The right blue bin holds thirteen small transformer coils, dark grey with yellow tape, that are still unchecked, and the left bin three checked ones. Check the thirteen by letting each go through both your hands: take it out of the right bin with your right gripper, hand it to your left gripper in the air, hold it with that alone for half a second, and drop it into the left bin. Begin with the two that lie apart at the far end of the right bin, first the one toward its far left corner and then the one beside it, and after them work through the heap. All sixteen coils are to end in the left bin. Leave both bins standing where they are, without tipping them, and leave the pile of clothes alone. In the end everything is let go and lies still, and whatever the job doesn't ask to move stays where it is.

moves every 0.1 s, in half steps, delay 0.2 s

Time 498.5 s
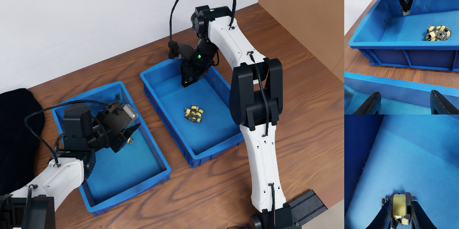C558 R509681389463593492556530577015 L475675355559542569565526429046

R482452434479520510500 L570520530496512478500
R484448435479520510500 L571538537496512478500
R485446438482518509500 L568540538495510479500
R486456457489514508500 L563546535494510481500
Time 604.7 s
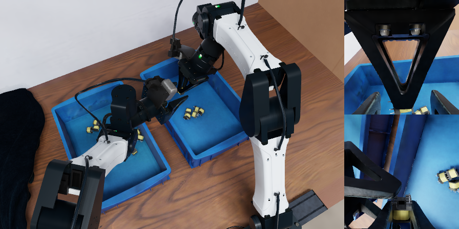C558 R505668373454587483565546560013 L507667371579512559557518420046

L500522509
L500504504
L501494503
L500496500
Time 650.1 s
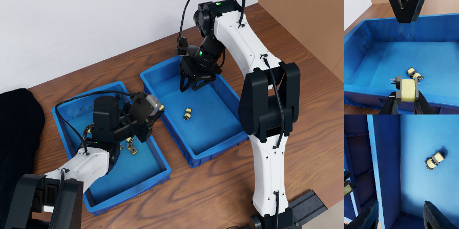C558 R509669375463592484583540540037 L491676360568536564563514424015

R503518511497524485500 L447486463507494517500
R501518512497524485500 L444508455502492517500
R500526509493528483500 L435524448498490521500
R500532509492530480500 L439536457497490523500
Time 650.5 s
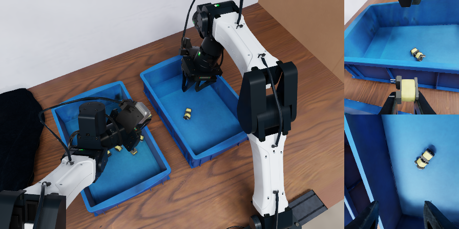C558 R511672377468594486590534527037 L482677353562543565565518426015

R500532509493532478500 L450544467499490524500
R500526509495530479500 L460546473500490522500
R500528509495532479500 L471556478497490523500
R502528510495534479500 L478560486497490523500
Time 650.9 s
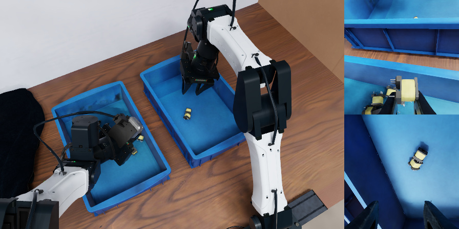C558 R511677378475596485596527513037 L475686347554553565567520428015

R501524512497532480500 L486564488495492522500
R499528511496534478500 L491556486493494517500
R498530512495538475500 L498536486496498512500
R497528514496540473500 L499516488499500506500
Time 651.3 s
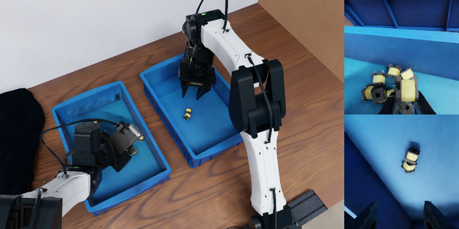C558 R511683378482597483598518496037 L471694346544560567568526432015

R498524512498540474500 L499510488
R500516509498534478500 L501510489
R500510509501524485500 L502510488
R501510512503514490500 L503506490
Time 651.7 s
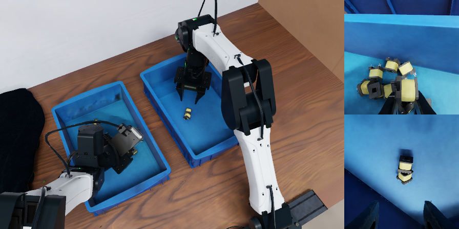C558 R511689379491598480597505478037 L470696346541562567569527432015

R499510511505506494500 L504504493
R497512510505502496500
R497512505
R499512502
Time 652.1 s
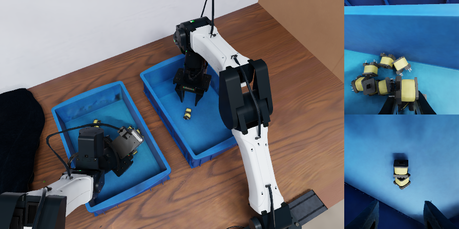C558 R511691379493598479596501471037 L470698344541563566568527432015

R500510500
R501510498
R501510498
R501510498
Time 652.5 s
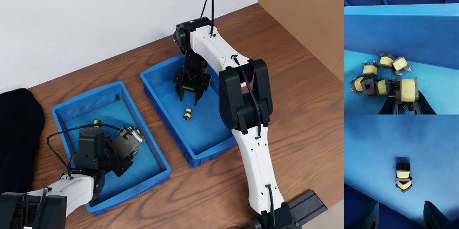C558 R511691380493598481596501470037 L470698344541563566568527432015

R499508497
R498504499
hold
hold
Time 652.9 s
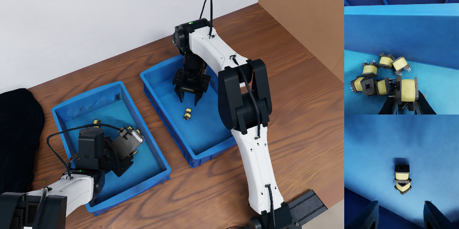C558 R511693380494598480596500471037 L470698344541563566568527432015

hold
hold
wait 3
R504518502 L500498500503500499518
R505532503 L500498500502500501518
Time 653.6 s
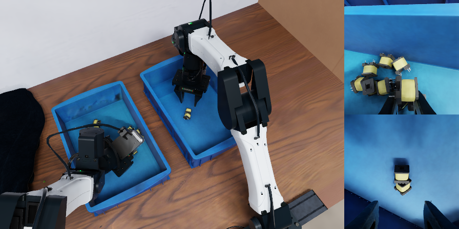C558 R511693380495598480596499471037 L470698344541563566568527432015

R508540497 L500498500500500500510
R509530496
R508526497
R508522497
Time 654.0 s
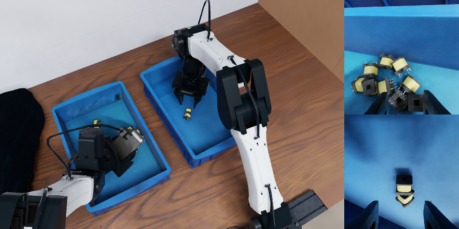C558 R511697380495598482596500471037 L470698344541562567568528432032

R508522497
R508522497
R508520497
R506520497 L499496502
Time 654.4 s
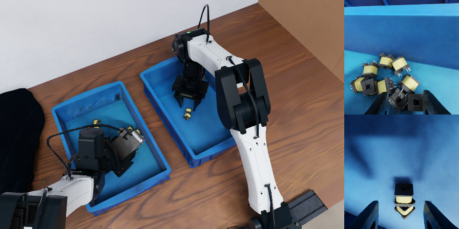C558 R511701380495598481596500471037 L470698344541562566568528432032

R506518497 L501496503
R508514497 L499496502
R508508497
R508504497
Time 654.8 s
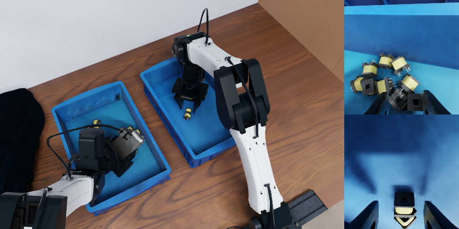C558 R511704380495598481596500471037 L470698344541562566568528432032

R507504499 L499496502
R507502499
R505502498
R504502497
R505502498
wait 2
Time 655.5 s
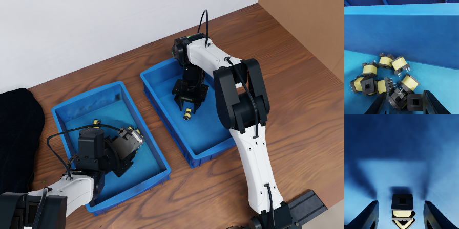C558 R511704380495598480596499471037 L470698344541562566568528432032

hold
hold
R502498501502502501472 L502500501500500500514
R502498501502502501472 L502500501500500500514
